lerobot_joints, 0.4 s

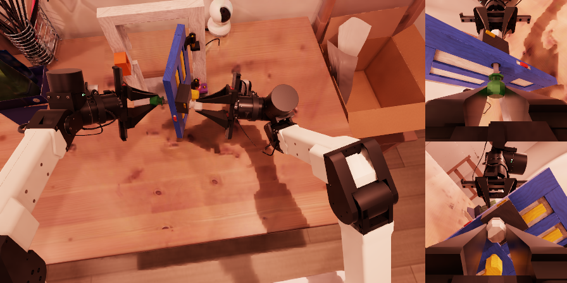R joints 13 135 84 66 -69 139, 490 -33 194, 15 98 11, 56 -18 81, 24. L joints -8 124 104 -21 54 -82, 523 79 196, 31 -86 -40, -55 18 -82, 24. Camera 152 -4 752, 40 -7 -91, -16 -99 0
{"right_j1.pos": 12.5, "right_j2.pos": 134.5, "right_j3.pos": 84.1, "right_j4.pos": 66.1, "right_j5.pos": -68.5, "right_j6.pos": 139.0, "right_grip.pos": 27, "left_j1.pos": -8.4, "left_j2.pos": 123.5, "left_j3.pos": 103.9, "left_j4.pos": -20.8, "left_j5.pos": 54.1, "left_j6.pos": -81.6, "left_grip.pos": 27}

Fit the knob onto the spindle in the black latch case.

{"right_j1.pos": 12.5, "right_j2.pos": 133.9, "right_j3.pos": 84.6, "right_j4.pos": 62.6, "right_j5.pos": -69.0, "right_j6.pos": 128.8, "right_grip.pos": 0, "left_j1.pos": -8.6, "left_j2.pos": 124.8, "left_j3.pos": 107.9, "left_j4.pos": -26.9, "left_j5.pos": 53.6, "left_j6.pos": -81.1, "left_grip.pos": 0}
